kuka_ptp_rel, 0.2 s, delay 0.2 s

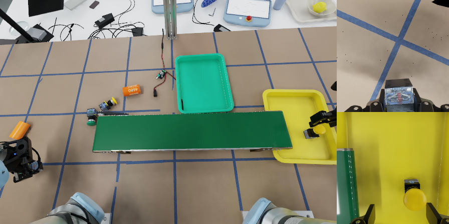R joints 48 -89 122 -122 -86 -40, 418 -549 121, 0 5 -100, -1 -100 -5, 71. L joints -38 -82 -141 -50 93 119, 286 556 70, -5 -1 -100, -91 -41 5, 39. Camera 184 -18 792, 41 5 -91, -1 -100 -6

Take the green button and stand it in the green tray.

R: PTP_REL {A1 2.53, A2 -2.12, A3 -1.44, A4 4.11, A5 2.39, A6 3.41}
L: PTP_REL {A1 -5.72, A2 -0.73, A3 4.73, A4 -7.40, A5 -0.38, A6 -13.48}
L: GRIP(0.3)
